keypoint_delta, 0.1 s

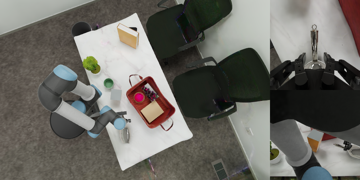R -97 1420 -100, 1 100 0, 99 -1 12, 48. Camera 1508, 0 99 11, 100 0 0

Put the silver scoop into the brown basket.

R500516501500500500500501500
